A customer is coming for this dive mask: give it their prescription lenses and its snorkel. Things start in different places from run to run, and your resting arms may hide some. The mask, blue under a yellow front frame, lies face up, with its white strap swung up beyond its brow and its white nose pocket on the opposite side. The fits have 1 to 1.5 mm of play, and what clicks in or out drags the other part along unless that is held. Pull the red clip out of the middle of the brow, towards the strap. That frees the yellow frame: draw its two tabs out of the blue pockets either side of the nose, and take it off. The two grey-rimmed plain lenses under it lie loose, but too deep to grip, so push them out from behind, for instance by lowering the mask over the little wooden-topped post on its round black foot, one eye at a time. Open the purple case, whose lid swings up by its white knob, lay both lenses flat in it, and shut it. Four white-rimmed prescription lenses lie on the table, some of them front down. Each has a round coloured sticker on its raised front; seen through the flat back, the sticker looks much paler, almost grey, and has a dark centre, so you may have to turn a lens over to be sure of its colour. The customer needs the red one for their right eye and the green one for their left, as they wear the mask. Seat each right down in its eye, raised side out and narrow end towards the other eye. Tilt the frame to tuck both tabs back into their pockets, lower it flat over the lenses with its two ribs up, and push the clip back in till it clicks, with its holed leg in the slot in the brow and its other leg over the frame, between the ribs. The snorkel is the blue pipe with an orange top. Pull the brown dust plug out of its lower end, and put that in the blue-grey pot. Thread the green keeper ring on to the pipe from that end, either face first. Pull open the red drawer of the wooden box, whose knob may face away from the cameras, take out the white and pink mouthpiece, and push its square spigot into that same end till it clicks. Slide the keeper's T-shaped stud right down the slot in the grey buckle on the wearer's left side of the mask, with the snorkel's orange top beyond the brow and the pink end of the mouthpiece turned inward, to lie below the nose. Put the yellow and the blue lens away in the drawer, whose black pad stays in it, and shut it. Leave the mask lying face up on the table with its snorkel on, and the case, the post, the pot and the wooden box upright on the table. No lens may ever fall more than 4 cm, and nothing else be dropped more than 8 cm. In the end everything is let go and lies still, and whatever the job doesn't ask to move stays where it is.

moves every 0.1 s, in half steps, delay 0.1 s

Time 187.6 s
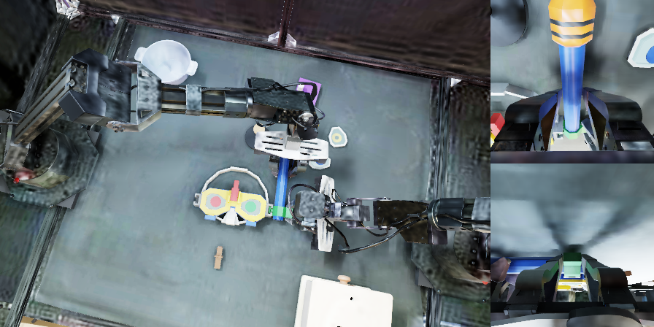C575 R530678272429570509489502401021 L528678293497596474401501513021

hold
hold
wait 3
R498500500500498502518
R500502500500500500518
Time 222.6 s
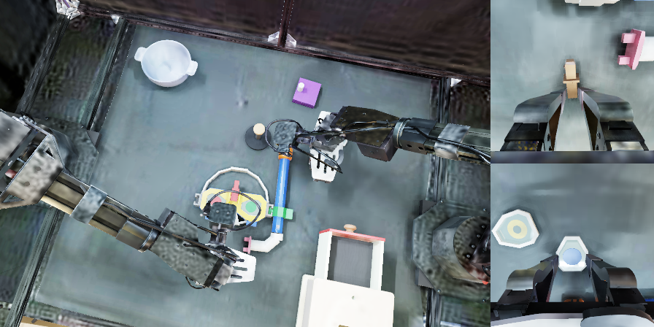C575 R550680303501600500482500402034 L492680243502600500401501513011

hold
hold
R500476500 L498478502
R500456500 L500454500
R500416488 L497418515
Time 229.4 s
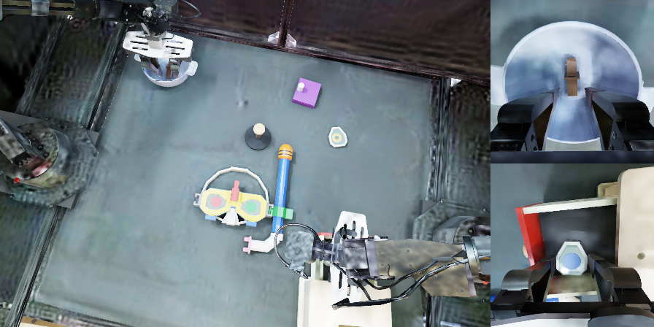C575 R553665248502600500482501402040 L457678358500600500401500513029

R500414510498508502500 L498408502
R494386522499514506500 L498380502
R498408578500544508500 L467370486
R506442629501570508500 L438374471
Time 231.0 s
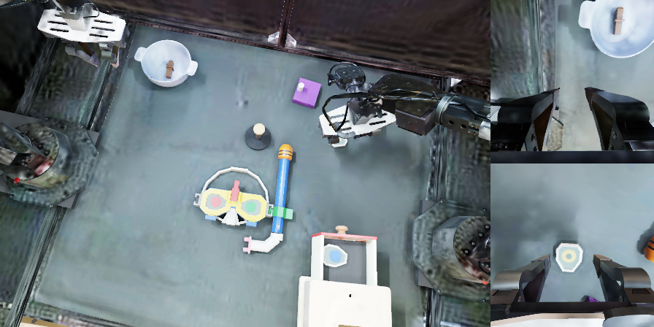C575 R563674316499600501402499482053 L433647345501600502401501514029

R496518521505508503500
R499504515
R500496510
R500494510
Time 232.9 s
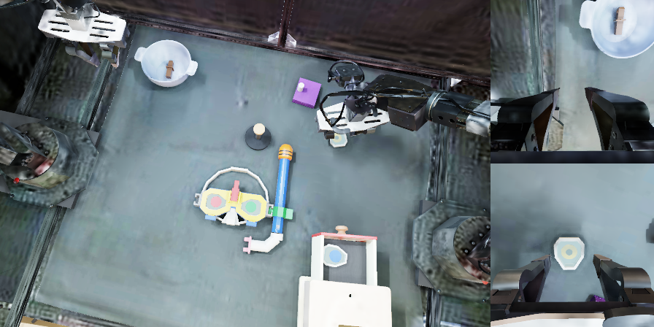C575 R562676318498600503401498486053 L432647346501600501401501513029

hold
R502510498498500498500
R505522495495500497500
R507530493493500495500
R508538490493500493500
R509530492493500493500
R505520495495498495500
R505514493
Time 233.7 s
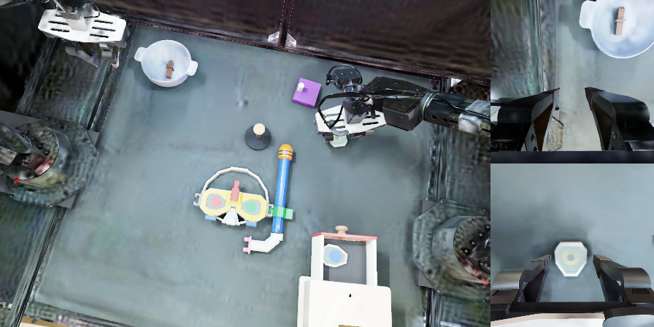C575 R563679318500600500401500487053 L432647346501600501401501514029

R503512495
R503512493
R503512495
R503508495
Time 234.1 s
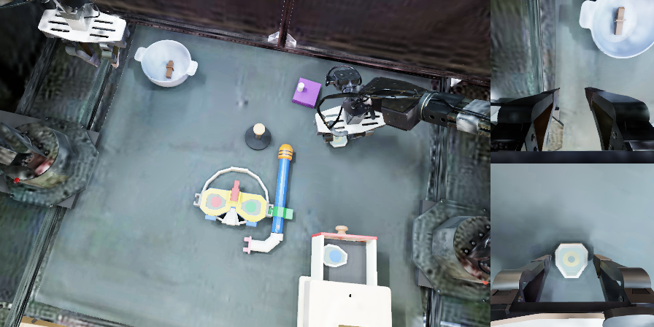C575 R563680318500600500401500486053 L432647346501600501401501514029

R501506496
R502504498
R502504498
hold
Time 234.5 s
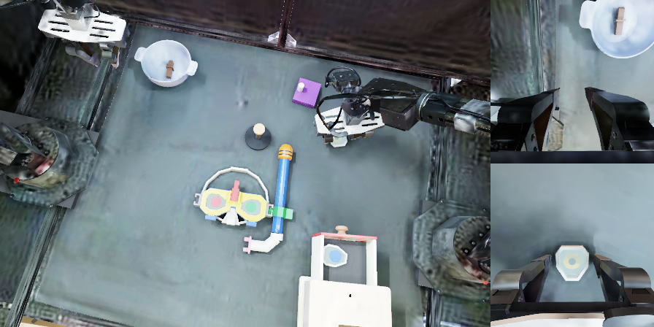C575 R563681317501600499401501486053 L432647346501600501401501514029

hold
hold
R500500498500500500460
R500500498500500500460
R500500500500500502460
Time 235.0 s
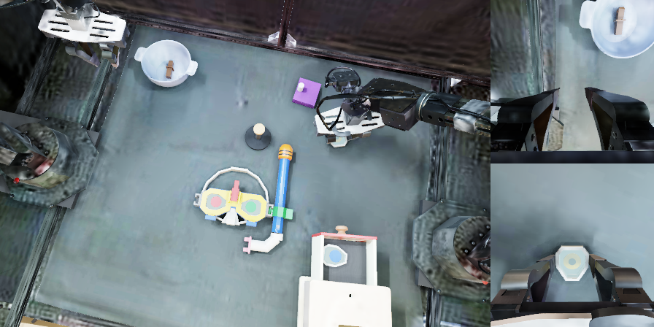C575 R563681317501600499401501486041 L432647346501600501401501514029

R500500500500500502460
R500500500500500500460
hold
hold
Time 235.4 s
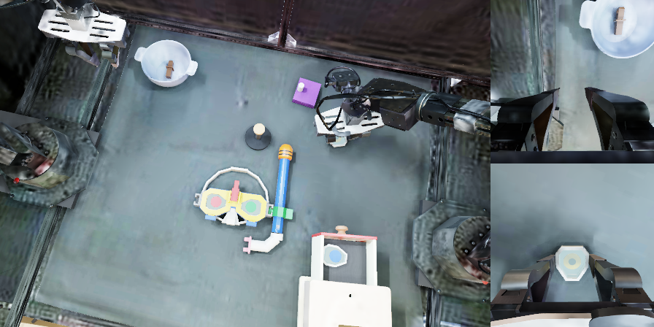C575 R563681317501600499401501486041 L432647346501600501401501513029

R502478498
R501456494500496500490
R497422476500464500490
R490400459502432502490
R484396436505408503490
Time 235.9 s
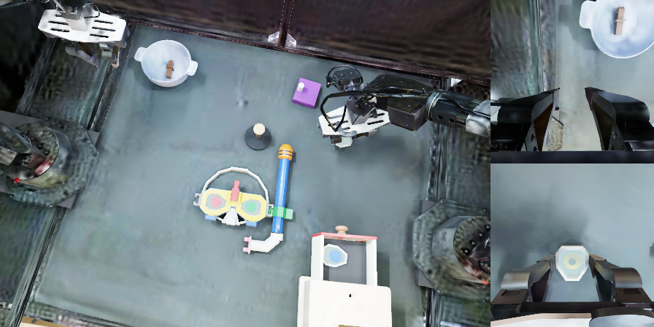C575 R564674314502600497404501473041 L432647346501600501401501513029

R481404420505396503490
R484422407502392502490
R490438402500392500490
R491450400500392500490
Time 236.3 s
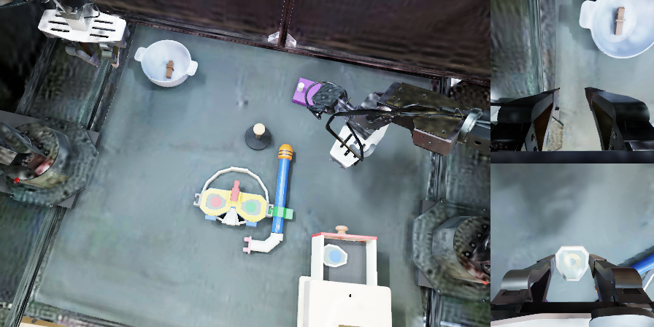C575 R561658298501600499448500415041 L432647346501600501401501513029

R489456398502392500490
R488462396502392500490
R488468396502390500490
R491476398500392498490
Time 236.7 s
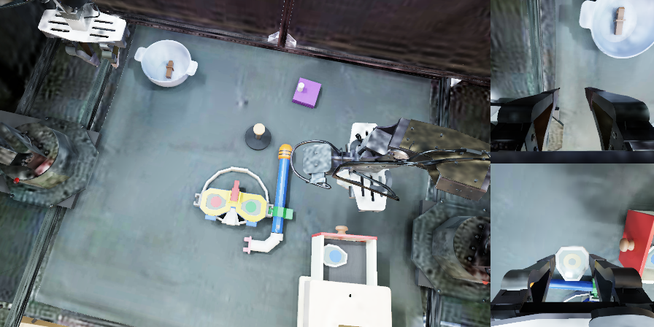C575 R559651281501600500515500401041 L432647346501600501401501513029

R491480398500392498490
R491488400500392498490
R491492400500390500490
R492500406500394500490
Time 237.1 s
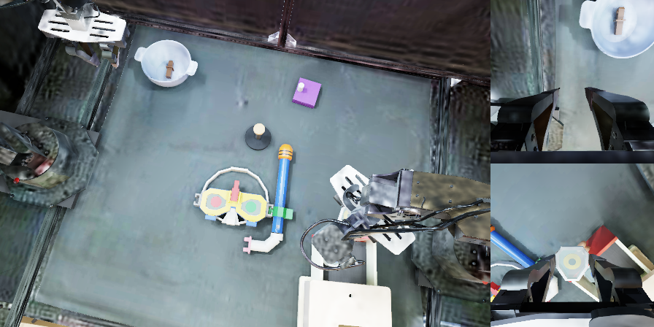C575 R557649263501600500575500433041 L432647346501600501401501513029

R493506412502398500490
R495514430502414500490
R495522444500428498490
R500520469500458498490
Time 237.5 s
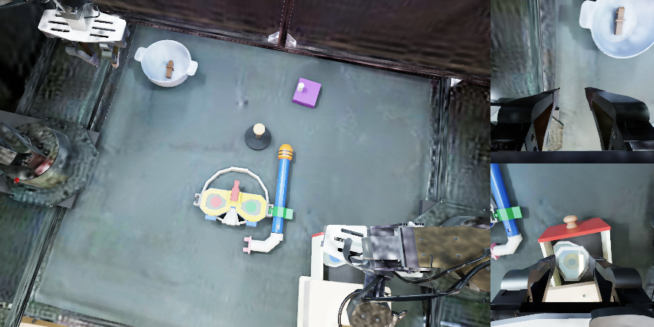C575 R556650250499600501599501485041 L432647346501600501401501513029

R501512485499484496490
R503506493
R503506495
R501506496
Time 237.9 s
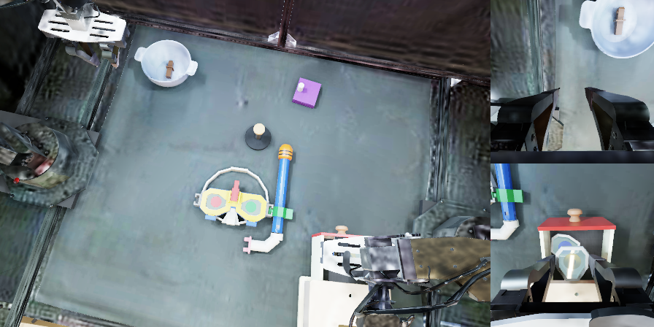C575 R556651249499600501600501491041 L432647346501600501401501513029

R501506496
R501502496
hold
hold
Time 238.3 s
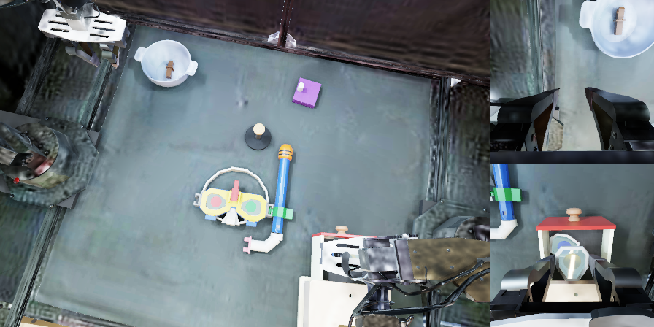C575 R556652249501600500600499492041 L432647346501600501401501513029

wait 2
R498512500
R498526500
R500536500
R502538500
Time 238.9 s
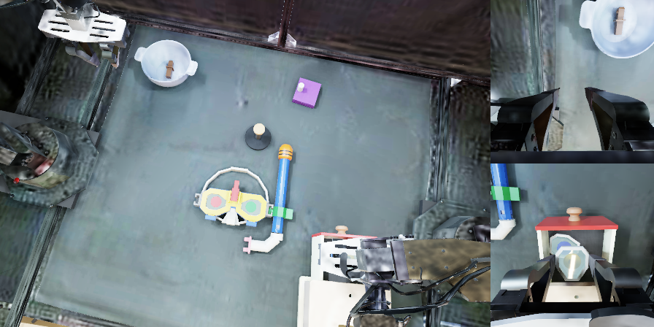C575 R556654249501600500600499492041 L432647346501600501401501513029

R502536500
R502532500
R502528502
R502526502
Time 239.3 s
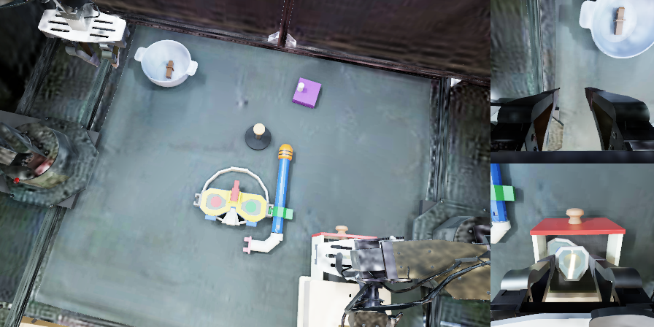C575 R556660248501600500600499492041 L432647346501600501401501513029

R502518502
R502508502
R502504502
R504504501
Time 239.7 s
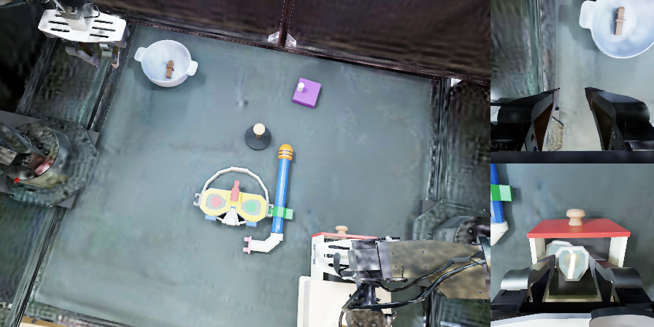C575 R556662248501600500600499492041 L432647346501600501401501513029

R504504501
hold
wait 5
R498498502500500502514
R498498500500500502506
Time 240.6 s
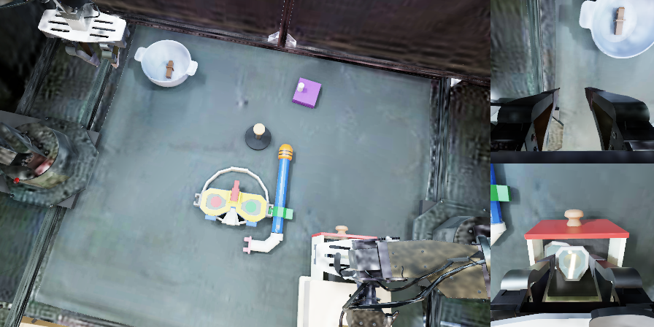C575 R556662248501600500600499492041 L432647346501600501401501513029

R498498500500500502505
hold
R500478502
R500458500
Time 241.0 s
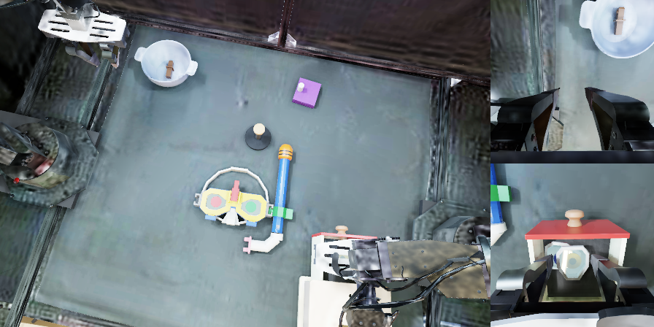C575 R556662249501600500600499492047 L432647346501600501401501513029

R500434508488500500500
R495416517476500504500
R500436543456502506460
R501460561440504507460
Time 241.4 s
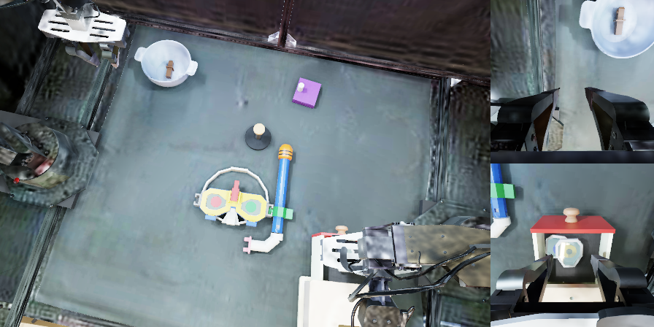C575 R558652251501599487600498496034 L432647346501600501401501513029

R502500575430508507474
R502528577424508506493
R500550563434506504500
R500562551444506505500
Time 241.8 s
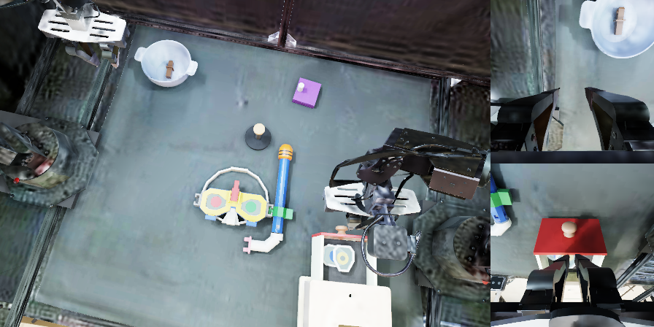C575 R559655264497585447600500494005 L432647346501600501401501513029

R496562533460504504500
R494558523470504504500
R495546515480502502500
R496538511488502502500
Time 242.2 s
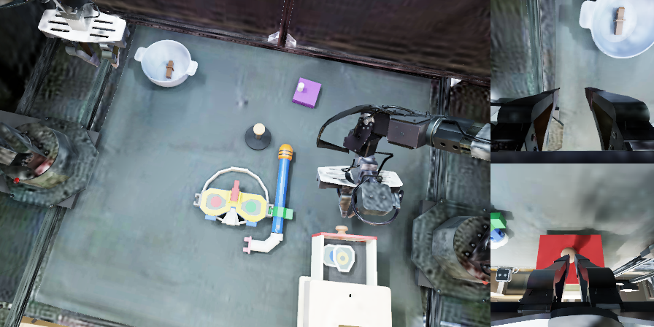C575 R560664268495573432600500493005 L432647346501600501401501513029

R495520507
R495508505
R496502503
R496500503
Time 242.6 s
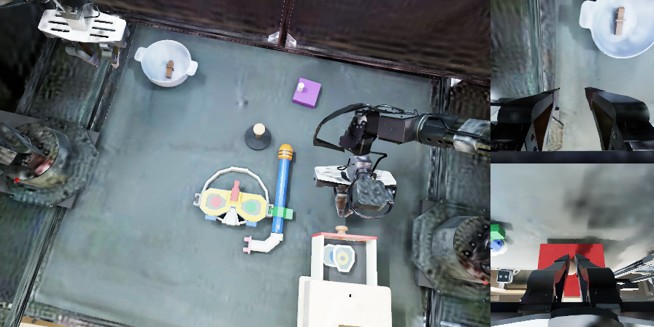C575 R559668269495571430600501493005 L432647346501600501401501513030

R496498503
hold
hold
hold
hold
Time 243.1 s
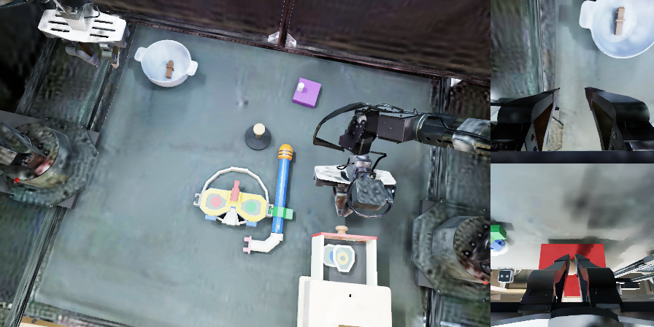C575 R559668269494571430600501492005 L432647346501600501401501513030

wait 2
R499500484
R498502468
R497502450
R498498435
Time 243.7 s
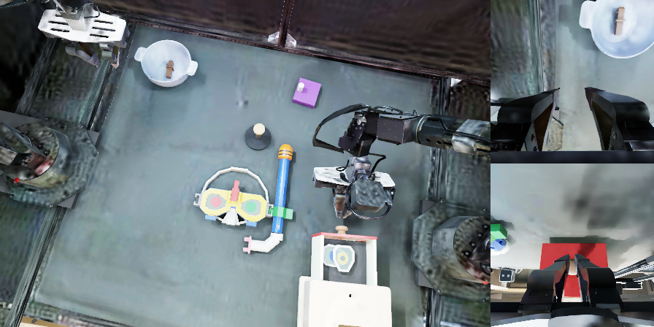C575 R558668266493571429600501492005 L432647346501600501401501514030

R497498429
R498498427
R500498425
R500498425
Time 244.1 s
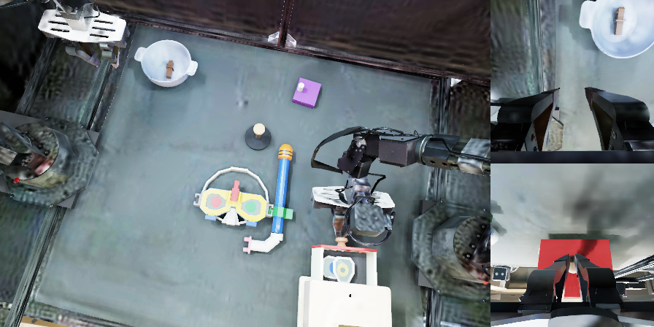C575 R557668255493571430600501492005 L432647346501600501401501514030

R501498429
R500498435
R500500449
R503500461
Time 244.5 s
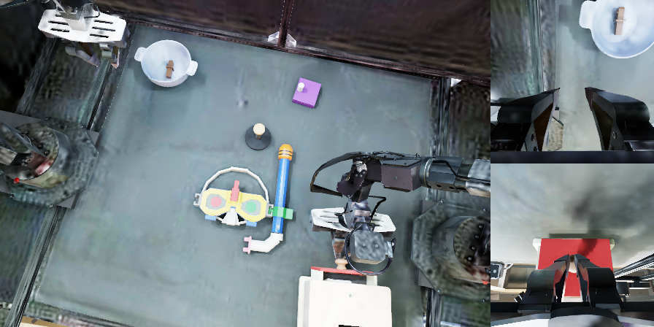C575 R556668246494571430600501492005 L432647346501600501401501514030

R506500466
R506498468
R506500477
R507500482
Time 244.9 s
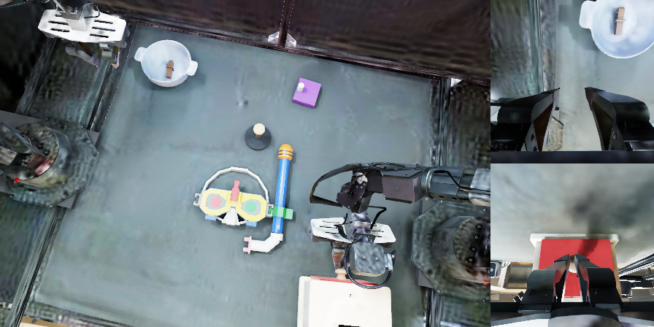C575 R555668242493571430600501492005 L432647346501600501401501514030

R506500489
R506500491
R508500490
R508500490
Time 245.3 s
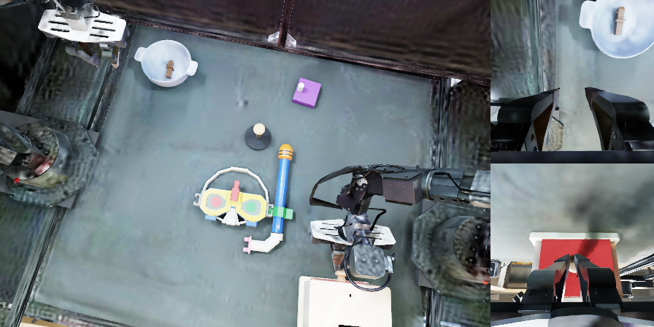C575 R556668241493571430600501492005 L432647346501600501401501514030

R506500491
R503500495
hold
hold
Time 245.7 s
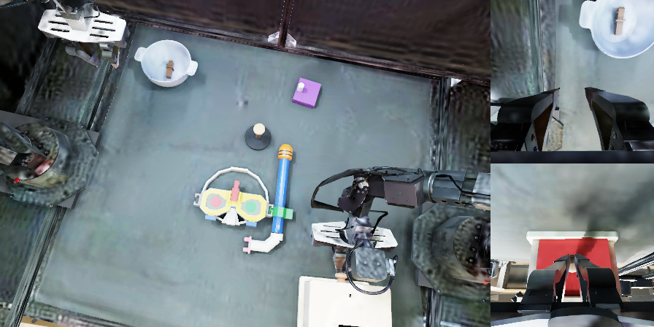C575 R556668240494571430600501492005 L432647346501600501401501514030

hold
R502500498
R501500494
R501500494
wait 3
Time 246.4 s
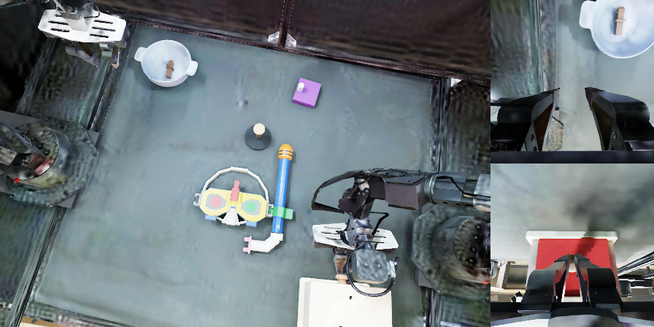C575 R556668240494571430600501492005 L432647346501600501401501514030

hold
R502496520
R504490542
R506478562500500500540
R504468577500502502540
R507458580501502504540
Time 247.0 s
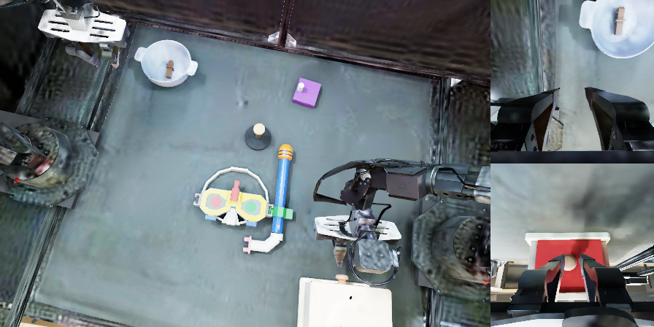C575 R558665246496570429600499493037 L432647346501600501401501514030

R507452582503502504524
R510450584503502504511
R510448584
R507466560
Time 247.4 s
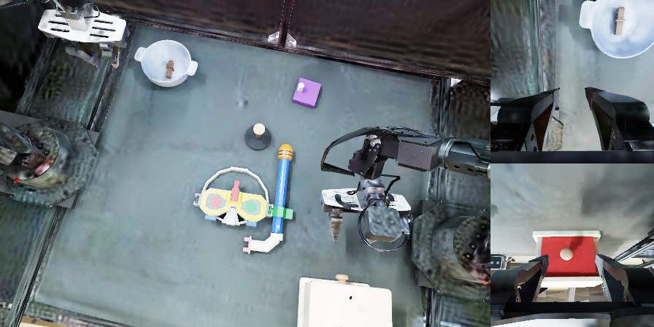C575 R561657258495570428600499492059 L432647346501600501401501514030

R500482535
R497492519
R497494515
R495496515
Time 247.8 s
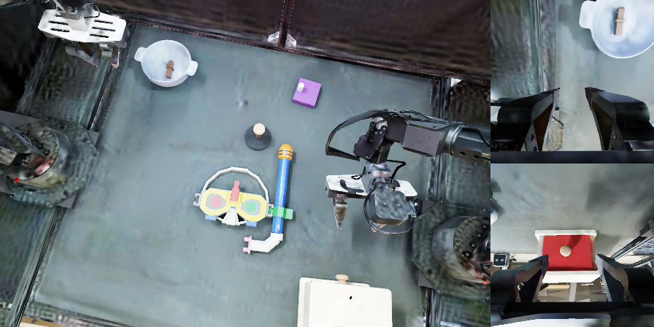C575 R562656261495570428600499492059 L432647346501600501401501514030

R494496513
R496498511
R500498508
R499498504
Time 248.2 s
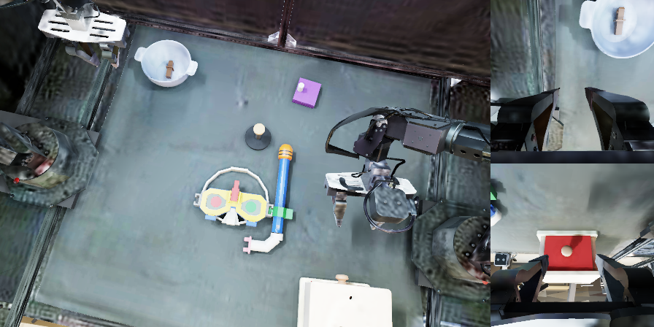C575 R561655262494570429600500492059 L432647346501600501401501514030

hold
hold
hold
hold
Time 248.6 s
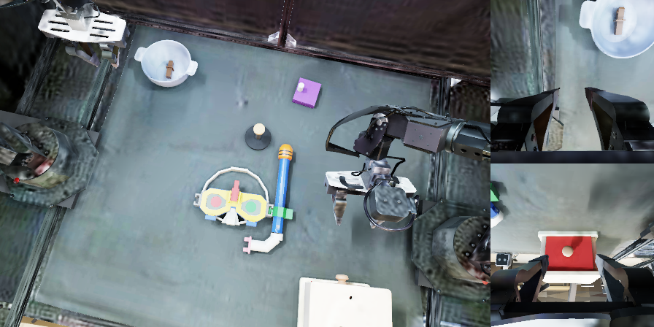C575 R561655262494570429600501492059 L432647346501600501401501514030

hold
hold
hold
hold
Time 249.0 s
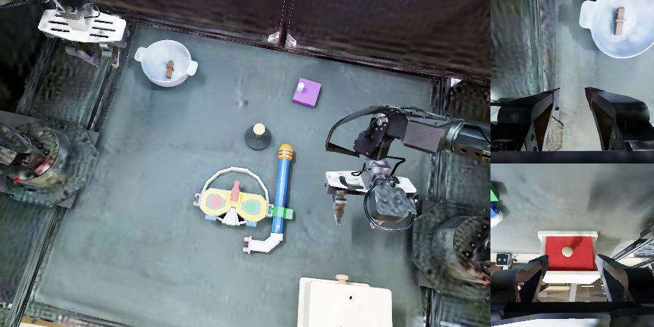C575 R561655262494570429600501492059 L432647346501600501401501514030

hold
hold
hold
hold
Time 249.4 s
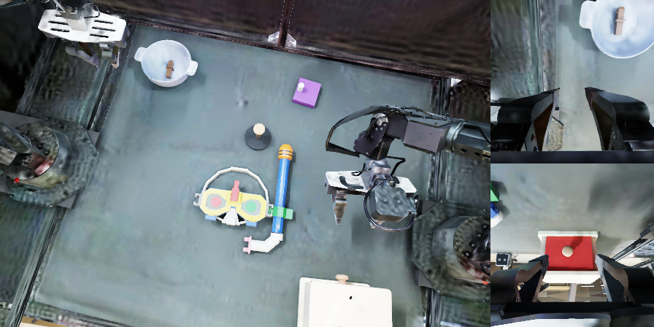C575 R561655262494570429600501492059 L432647346501600501401501514030

hold
hold
hold
hold
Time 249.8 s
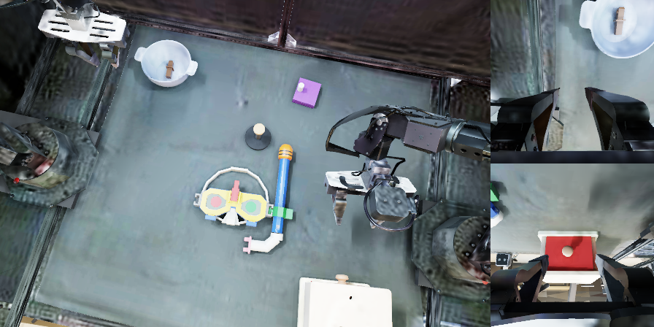C575 R561655262494570429600501492059 L432647346501600501401501514030

done
